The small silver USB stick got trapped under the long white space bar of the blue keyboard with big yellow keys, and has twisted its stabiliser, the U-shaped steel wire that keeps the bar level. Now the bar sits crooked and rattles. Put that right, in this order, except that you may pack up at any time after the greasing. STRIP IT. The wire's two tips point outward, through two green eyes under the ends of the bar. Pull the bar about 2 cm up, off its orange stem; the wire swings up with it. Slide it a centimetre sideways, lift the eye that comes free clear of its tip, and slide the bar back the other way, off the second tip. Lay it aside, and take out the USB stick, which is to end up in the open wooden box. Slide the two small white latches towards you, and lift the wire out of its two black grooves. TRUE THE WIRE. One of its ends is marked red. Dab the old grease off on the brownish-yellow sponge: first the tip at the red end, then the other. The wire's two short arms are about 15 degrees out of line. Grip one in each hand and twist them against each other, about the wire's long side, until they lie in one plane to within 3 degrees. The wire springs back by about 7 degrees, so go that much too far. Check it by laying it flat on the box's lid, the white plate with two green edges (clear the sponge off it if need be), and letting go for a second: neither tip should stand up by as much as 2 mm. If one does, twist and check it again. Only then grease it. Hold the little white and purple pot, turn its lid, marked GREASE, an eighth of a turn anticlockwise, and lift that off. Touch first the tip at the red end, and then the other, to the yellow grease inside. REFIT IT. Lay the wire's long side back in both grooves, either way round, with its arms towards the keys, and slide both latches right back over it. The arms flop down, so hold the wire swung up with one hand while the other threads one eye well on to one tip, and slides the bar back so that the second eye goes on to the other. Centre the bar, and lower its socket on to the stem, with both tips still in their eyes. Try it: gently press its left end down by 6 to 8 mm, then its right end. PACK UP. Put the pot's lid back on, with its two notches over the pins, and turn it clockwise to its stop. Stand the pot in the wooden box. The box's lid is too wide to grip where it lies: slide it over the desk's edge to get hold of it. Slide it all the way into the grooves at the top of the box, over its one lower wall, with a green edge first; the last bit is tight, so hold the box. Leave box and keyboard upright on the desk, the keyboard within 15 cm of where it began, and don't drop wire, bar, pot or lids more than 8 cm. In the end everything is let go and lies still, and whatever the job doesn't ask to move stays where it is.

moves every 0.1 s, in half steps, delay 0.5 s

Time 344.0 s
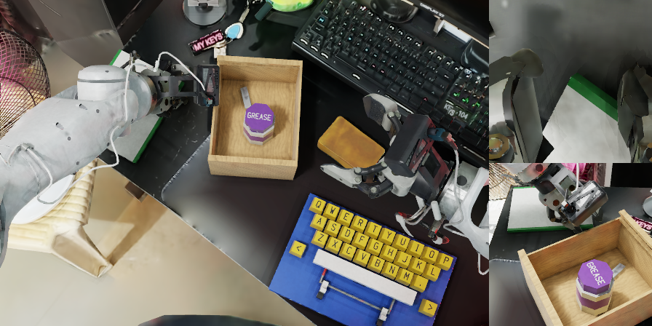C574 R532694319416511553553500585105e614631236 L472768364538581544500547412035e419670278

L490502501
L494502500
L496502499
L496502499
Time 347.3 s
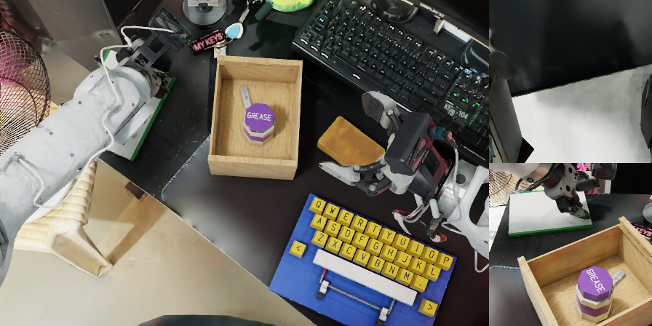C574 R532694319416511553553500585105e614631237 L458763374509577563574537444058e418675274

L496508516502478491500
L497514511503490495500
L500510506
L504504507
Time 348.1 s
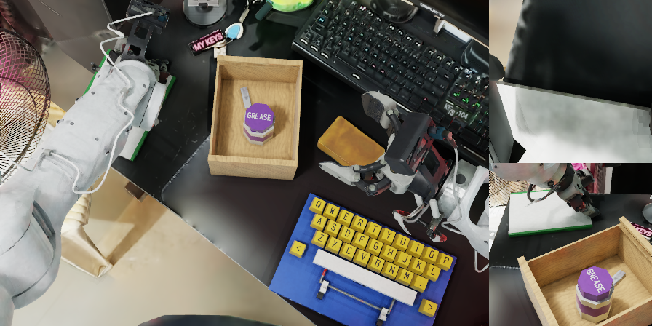C574 R532694319416511553553500585105e614631237 L452767378494578563593528475067e431677275

L493502492
L493502492
L493502492
L496502493
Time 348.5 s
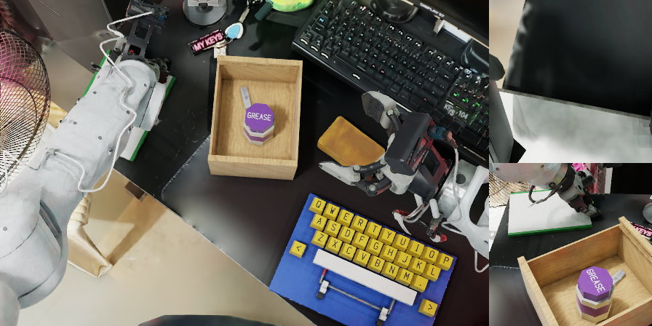C574 R532694319416511553553500585105e614631237 L452768379494577564593528475067e433677275

L499502496
hold
hold
hold
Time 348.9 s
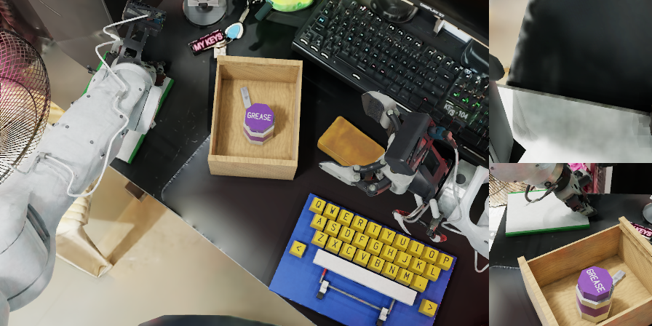C574 R532694319416511553553500585105e614631237 L450768377494577564593528475067e429678274

L496502495
L491502490
L481502485
L474502483
L471502481
L473502481
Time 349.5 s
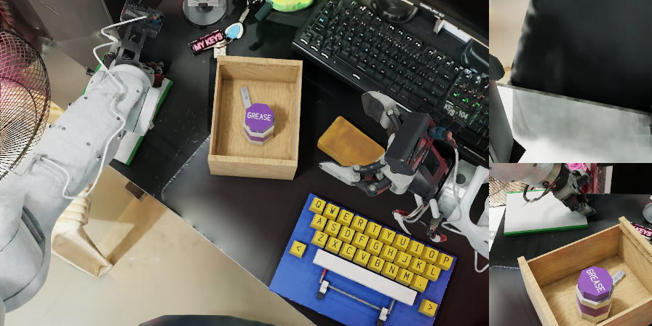C574 R532694319416511553553500585105e614631237 L450768377494577564593528475067e426678273

L473502481
L473502481
L473502481
L473502481
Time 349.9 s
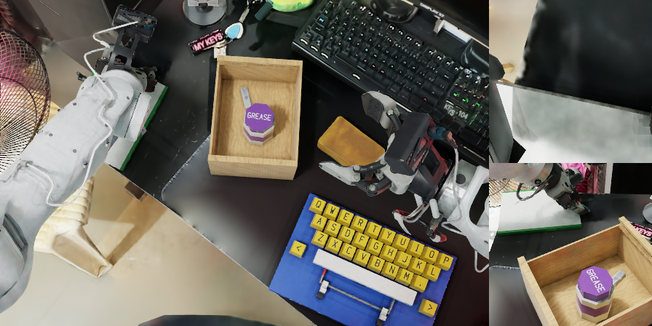C574 R532694319416511553553500585105e614631237 L446768374494577564593528475067e421679272

L484490490
L496478499
L502456501
L501438498
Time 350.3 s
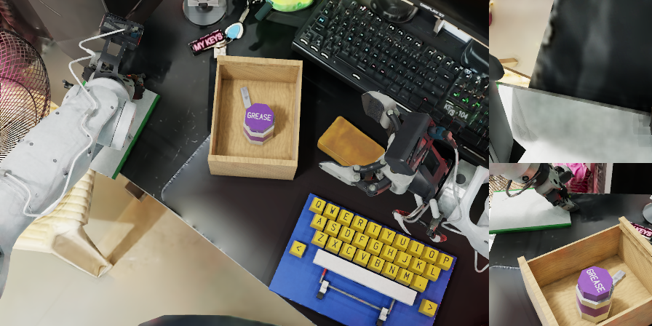C574 R532694319416511553553500585105e614631237 L441768371494577564593527475067e414679269

L502454501
L506478507
L506490507
L506492507
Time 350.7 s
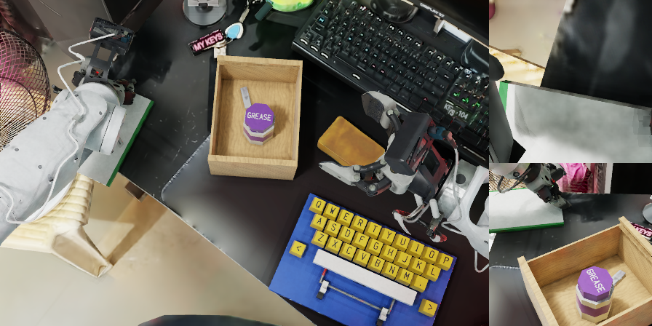C574 R532694319416511553553500585105e614631237 L437766368493578562593528475067e408678267

L504492507
L504494505
L503496503
hold
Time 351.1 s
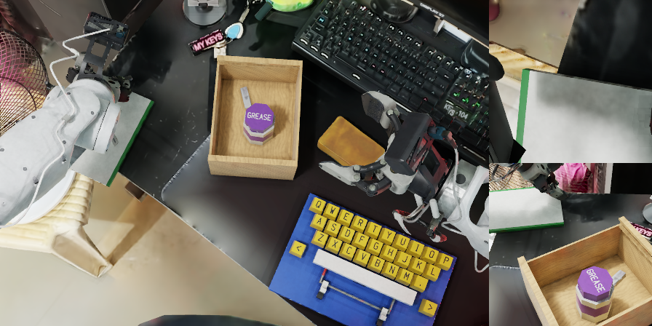C574 R532694319416511553553500585105e614631237 L437760367494578563593528475067e404676267

hold
hold
hold
L488494481507510508500
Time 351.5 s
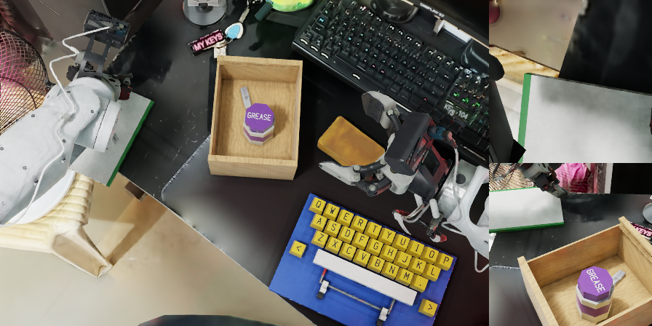C574 R532694319416511553553500585105e614631237 L437759368494577563593527475067e402676266

L475490459516520518500
L466496441518524524494
L470498436516524525494
L471498438518524524492
L469500438518524524495
L469504438516524525493
L469504440516524525495
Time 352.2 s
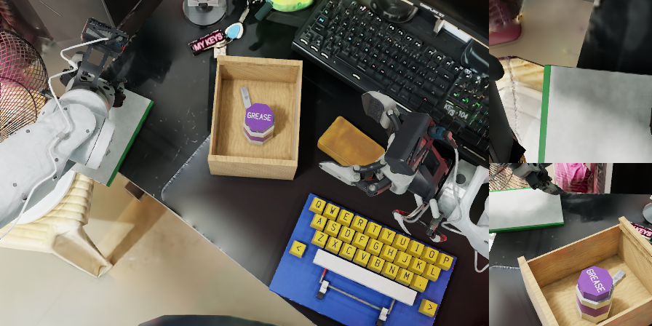C574 R532694319416511553553500585105e614631237 L434756363494570572586540469066e396674262

L469508438516522525494
L466510437516522525500
L469512438518524524493e475496459
L467512439518524524495e477498459
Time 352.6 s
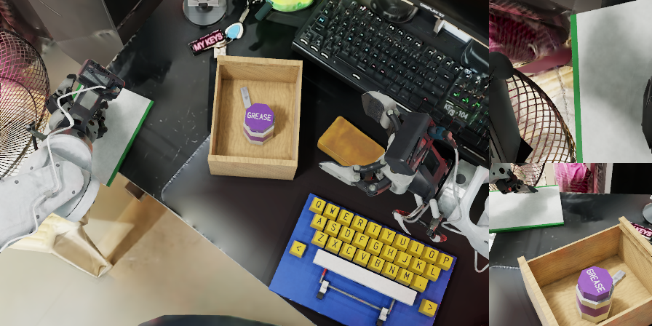C574 R532694319416511553553500585105e614631237 L428754352496557582572559463057e386671255

L463514438516520525493
L461512439516520525500
L466514441516522525494
L467516445516522526500
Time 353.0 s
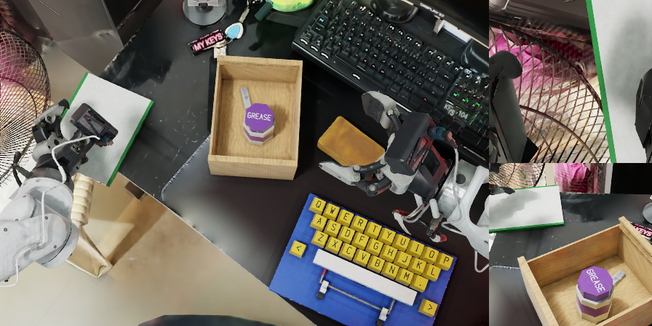C574 R532694319416511553553500585105e614631237 L423753342502544590553575462051e380668249

L470520455516522526494e498518465
L474526462516522525495e504528463
L476538476517518522493
L485544486515518521495
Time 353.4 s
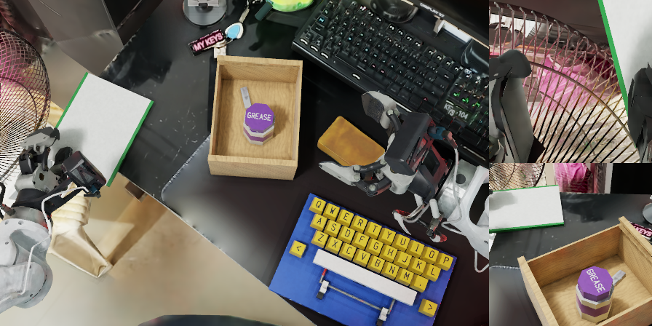C574 R532694319416511553553500585105e614631237 L417754331510532594534588466043e377668243

L491538492512514517500
L493532496508510512495e525538478
L492526500505506509500
L492522502505504509500
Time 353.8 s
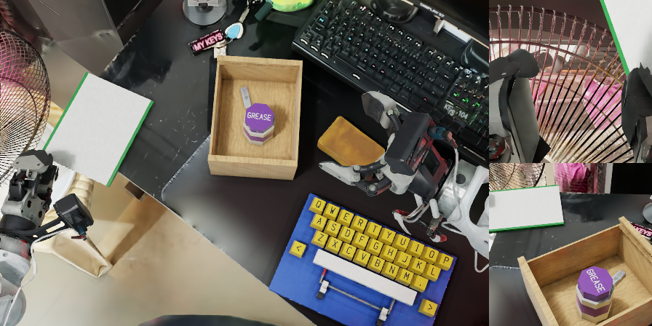C574 R532694319416511553553500585105e614631237 L414756325520523595516595474038e377671238

L496518501505504509500
L496518501504504507500
L496518501504504507500
L494518502504504507500
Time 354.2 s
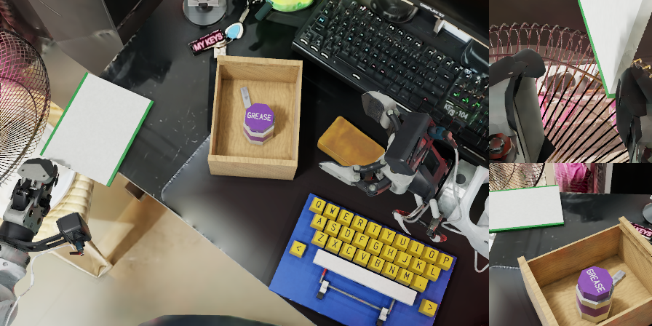C574 R532694319416511553553500585105e614631237 L413763324528517594503598481031e383680236

L494512500
L491506498
L495504497e505508488
L499504496e505508488
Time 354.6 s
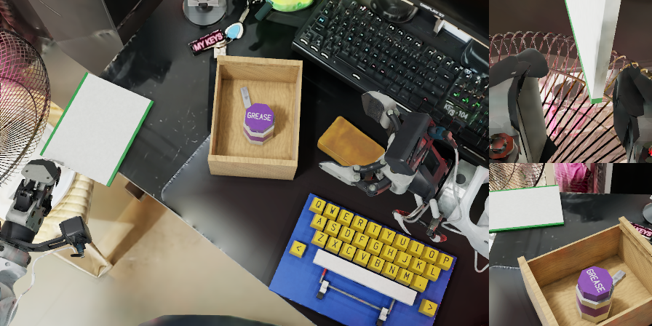C574 R532694319416511553553500585105e614631237 L414766325531515594497599485030e387684234

L493502498
L496502499
hold
hold
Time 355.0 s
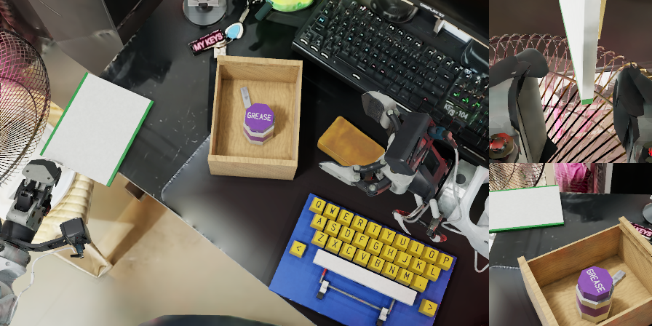C574 R532694319416511553553500585105e614631237 L414768325533514593495599486030e389686233

hold
hold
hold
L507504517
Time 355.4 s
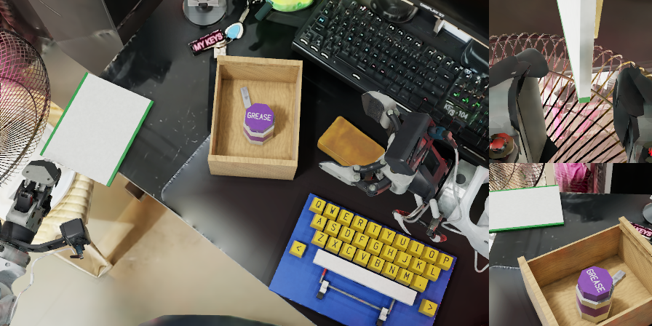C574 R532694319416511553553500585105e614631237 L413768325532515594496599486030e389687232

L514506531500502500500
L514502540
L506498525
L504498520e517514495
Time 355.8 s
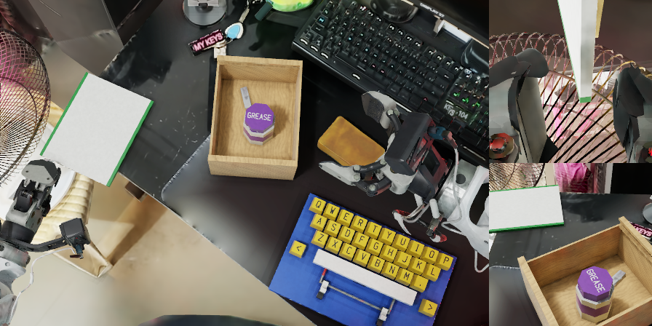C574 R532694319416511553553500585105e614631237 L413768325532515594495599486030e390687232

L506502519e521516494
L496500514
L499500511
L502500514
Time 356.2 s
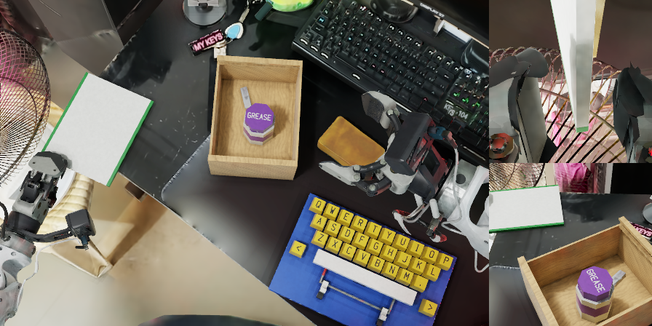C574 R532694319416511553553500585105e614631237 L415769329533515593495599486030e393689234

L505500517
L503500518
L505498517e519512501
L504498513e518512497
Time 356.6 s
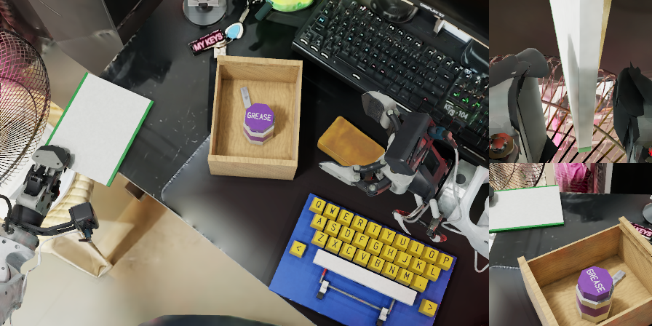C574 R532694319416511553553500585105e614631237 L416769332533515593495599486030e396691234

L494498508502496499470
L494500502502498499470
L500500500502500499481
L500502500498500501492
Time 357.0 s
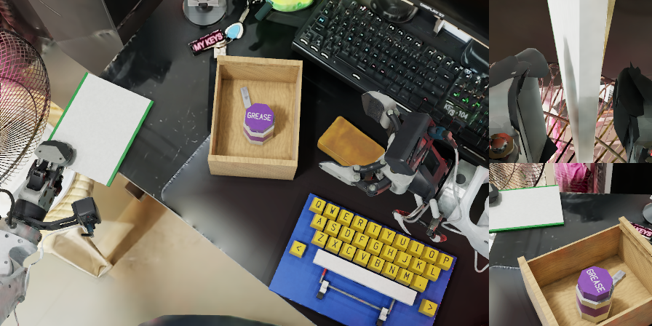C574 R532694319416511553553500585105e614631237 L418770335534515593495599486030e398692236

L500502500498500501492
L499502498500500500492
L499504496
hold
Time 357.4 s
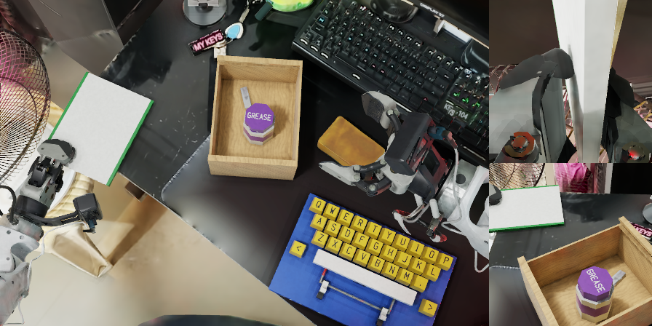C574 R532694319416511553553500585105e614631237 L418769336533514593495599487009e400693235

hold
hold
R478518509 L500494500504500499492
R458538519 L500488500510500497492
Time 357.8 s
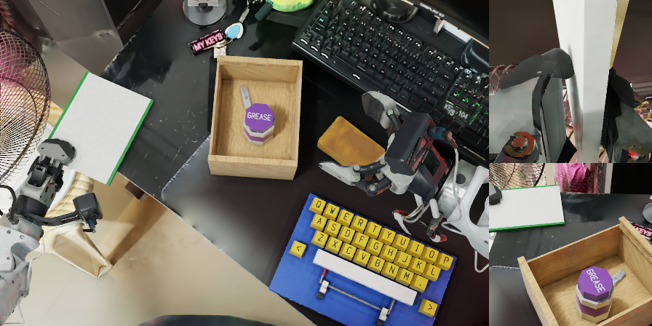C574 R532694319416511553553500585105e614631237 L418769336533514594495599487009e400693235

R447548518 L500482500513500494492
R448548520 L502470506511498497492
R446548521 L504462505510498497493
R448548520e466548533 L507456504511500497493e484498474
R449548519e467552529 L524452503508494498493e481498458
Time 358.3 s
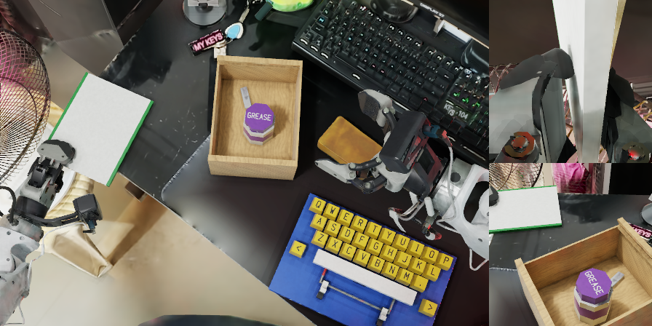C574 R529695321416511553554500584105e612632239 L418769336533512594496599488009e401693235

R450550521 L531446505505482496493
R450548521 L544440501507482496493
R470528511 L556446500505482496493
R490510503 L563448500505478496493
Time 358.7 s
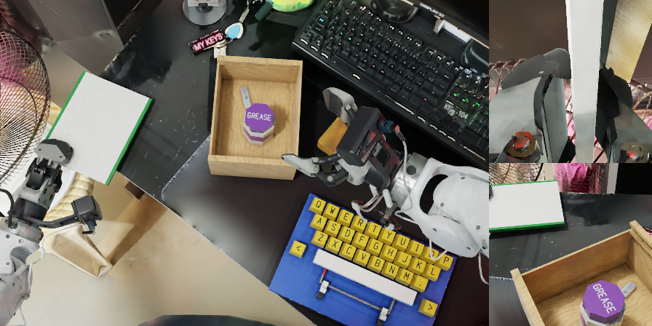C574 R519705325416511553553500585105e605639249 L418765335533507594497600494007e400693233

L558452499505482494493
L563460500505482494493
L561468501505480496493e545524482
L565472499505482494493e549524489
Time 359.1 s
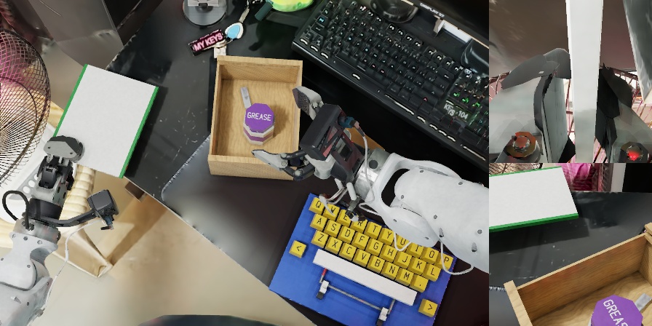C574 R509714329416511552553500585105e598648254 L426757335521506598497600495007e397693225

L532480503503490495493
L528482504503492497493
L529484506504490499493
L537484506505492496493
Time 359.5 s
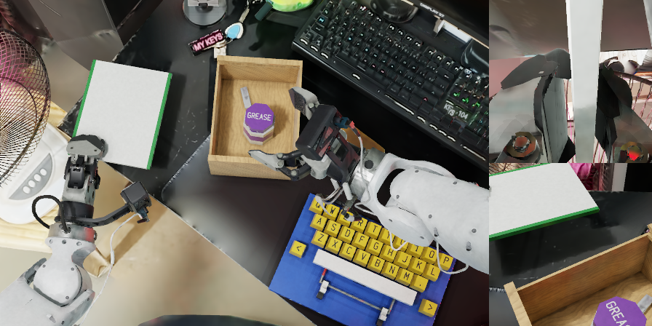C574 R509714329416511553553500585105e597648255 L438751334507505600498600495007e401696220

L527484506505494496493e511504522
L520488504503494497493e502500527
L521486506
L518486505504496499493
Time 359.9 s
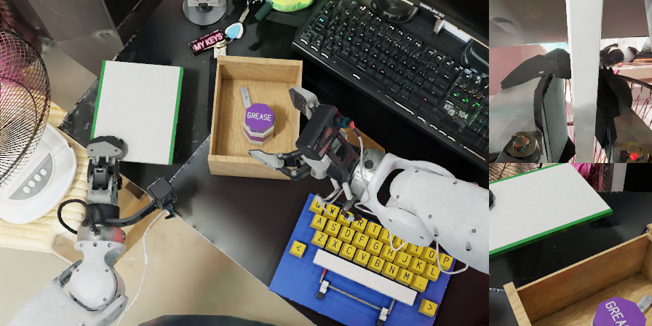C574 R509714329416511553553500585105e597648255 L443750333500505600498600495007e406698219

L516488506504494499493
L518488505503496497493e506500521
L512488507e497498526
L509486508
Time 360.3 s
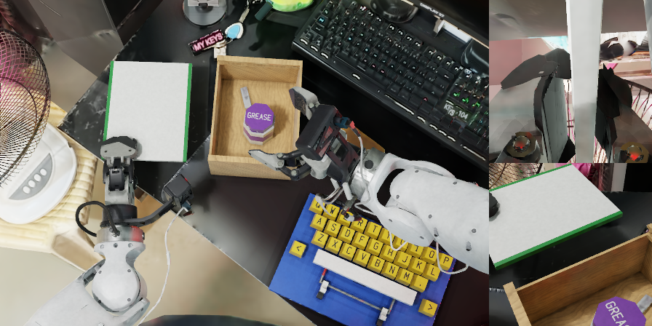C574 R509714329416511553553500585105e597649255 L449750333495505600499600495007e410700222

L502488508
L500490506
L500490506
L499492504
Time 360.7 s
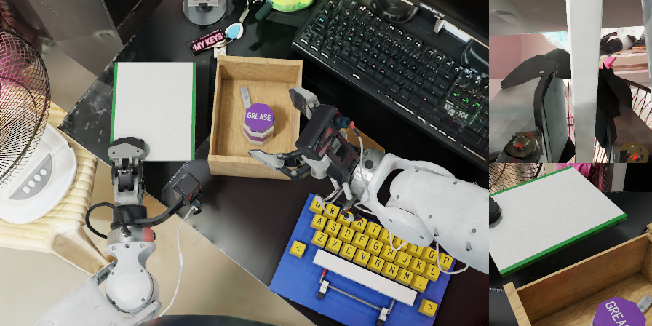C574 R509714329416511553553500585105e597649255 L451750332492505600499600495007e411700224

L499494502
L499496502
hold
hold
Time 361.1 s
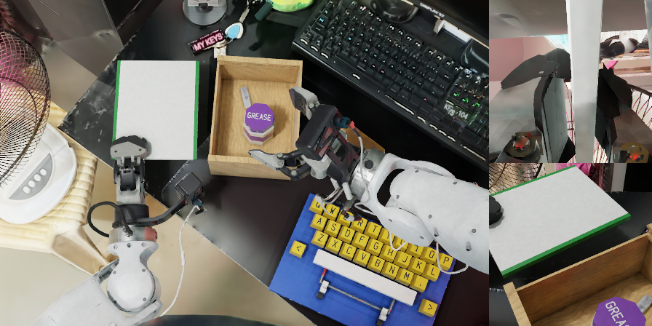C574 R509714329416511553553500585105e597649255 L452749333492504600500600496007e411700225

hold
hold
L510500499
L519500501
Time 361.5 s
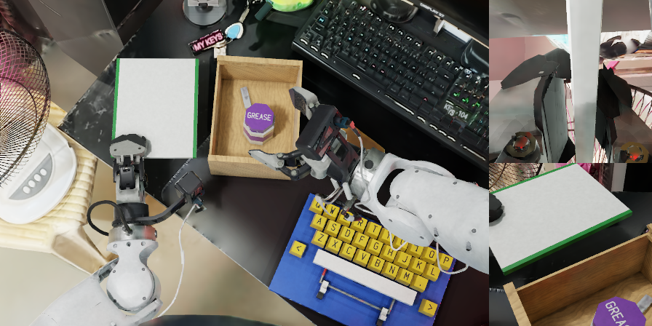C574 R509714329416511553553500585105e597649255 L452748333492503600500600497007e411700225

L525500499
L522502497e499498519
L520502498e496496522
L523500499
L520500498
L522502496
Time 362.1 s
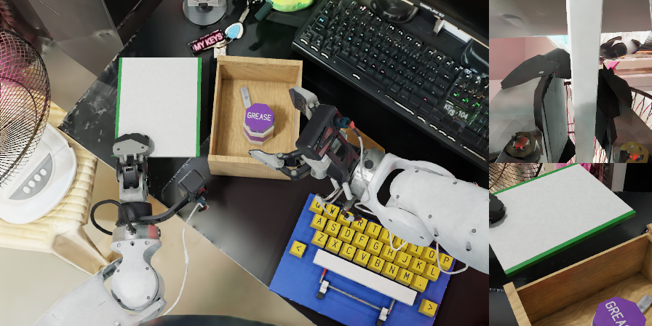C574 R509714329416511553553500585105e597649255 L453748333492503600500600497007e412700226

L520500498498504499493
L519502501498506499493e494494521
L515500502e490494524
L518498505501506502493
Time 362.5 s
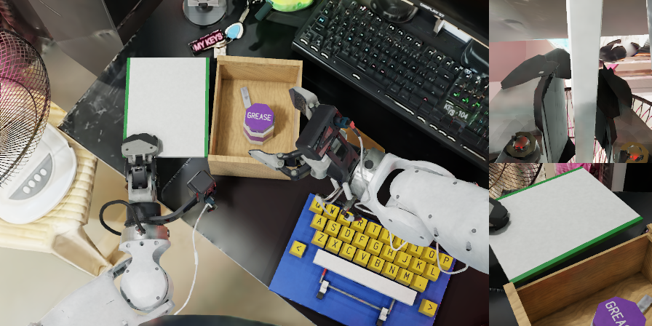C574 R509714329416511553553500585105e597649255 L457748333492503600500600497007e413700229

L518500503501508502493
L516500504501508502493
L511500501
L504500501
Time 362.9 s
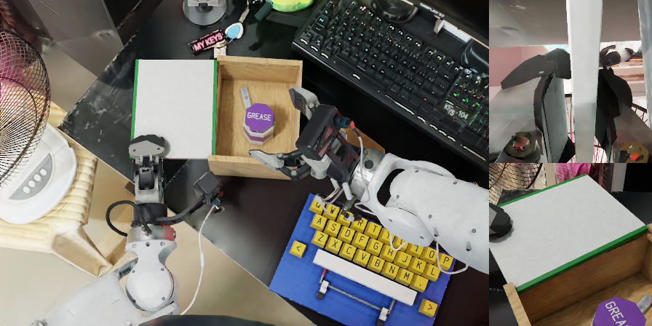C574 R509714329416511553553500585105e597649255 L460748333493504600501600496007e413700230

hold
hold
hold
hold
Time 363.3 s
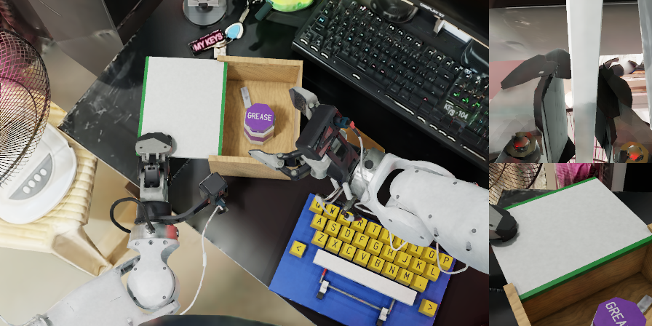C574 R509714329416511553553500585105e597649255 L463748334498504600500600496007e413699232

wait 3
R515524508496502495477
R530550518493504492477
R539564519492506488484
R542562523492506488474
R547556524490504488476
R547550524493504490485 Le496496514
R547548524492504488474e496524495 Le494494516
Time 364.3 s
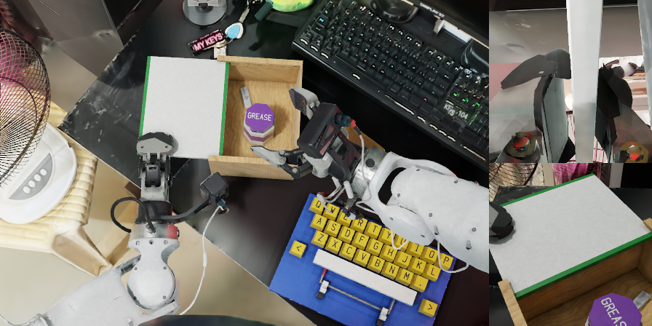C574 R511716331417513554554500584092e596649255 L463748334498504600500600496007e413699233

R547552525490506488477e494526495
R545542526493506490485
R532554517493504490474 L506500500
R522566512492504488476 L514502498
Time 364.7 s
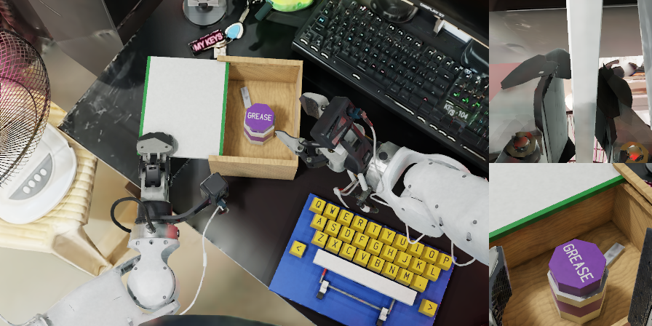C574 R520728336420522556557501582061e594653255 L463748334498504600500600496007e413699233

R519570507492504488484 L518500499
R505564503493504490484 L531500499
R494562502493504492487 L546500499
R477540499494502495495 L555500496e534502523
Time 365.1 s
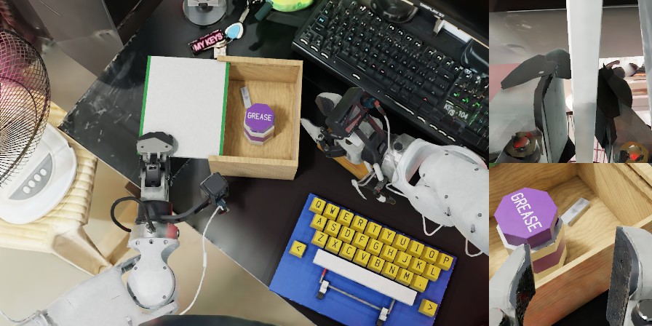C574 R529738342424532557560500580029e592658255 L464748334498504600500600496007e413699234

R468516499 L553500496e535500527
R477502501e497510497 L535498500500502500515
R489502497e503508495 L513500500500500500515
L498502501500500500512
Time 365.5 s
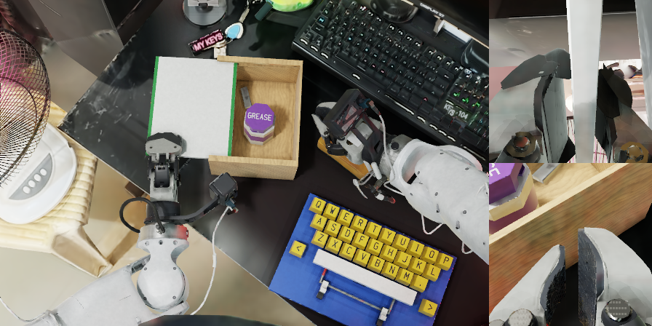C574 R531749343428539558563500578003e587663256 L468748334498504600500600496007e416700235

L498504499
L498504499
L498504499
hold
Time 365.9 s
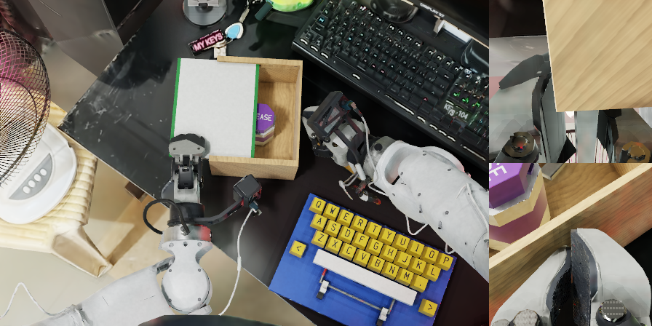C574 R527752343429541558563500578000e584666256 L477748333498504600500600496014e422700238

L487500471
L477496444
L481500443
L487494464491496490500
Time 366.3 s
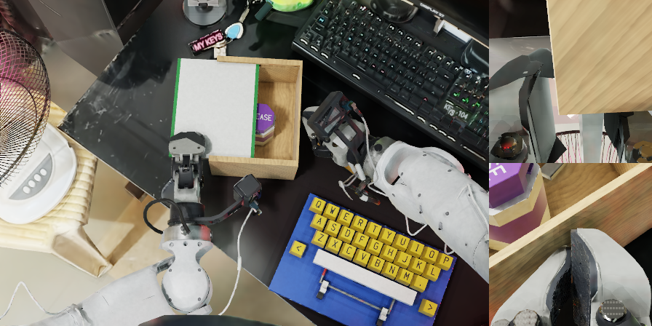C574 R527752343429541558563500577000e584667256 L477748333498504600501600496021e421700238

L487488479485490477500
L486480489483486472500
L486478494481486472500
L489474497481486470505
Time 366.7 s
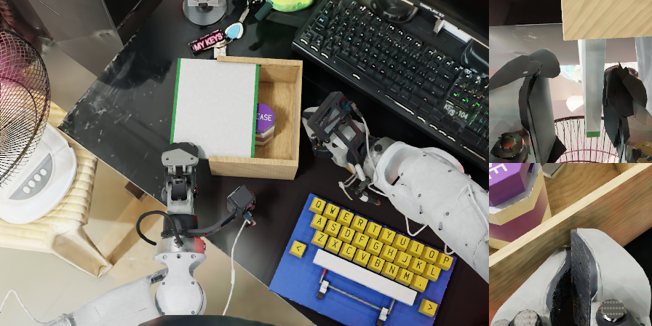C574 R527753343429541558563500577000e585667256 L473747326498504600500600496021e417700235

L489474497481486470505
L489476499481486470500
L487476500481486470500
L490478503481486472500
